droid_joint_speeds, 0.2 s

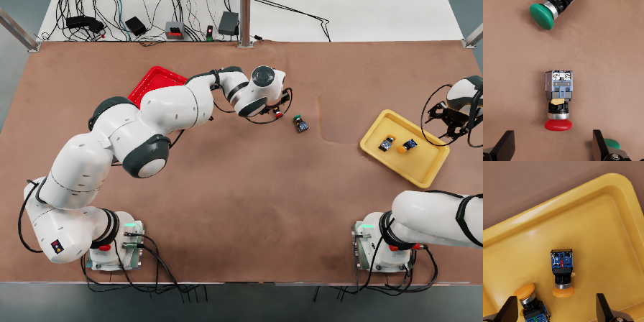R joints -19 -10 -12 -149 0 140 32, 371 -741 170, 0 0 -100, -88 -48 0, 72. L joints -54 50 2 -77 8 148 -82, 514 -125 101, 29 -25 -93, 35 -87 34, 72. Camera -76 14 1034, 34 1 -94, 1 -100 -1

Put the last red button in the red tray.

[0.00, 0.00, 0.00, 0.00, 0.00, 0.00, 0.00, 0.17, 0.14, 0.39, -0.05, 0.49, -0.03, -0.08, 0.17, 0.17]
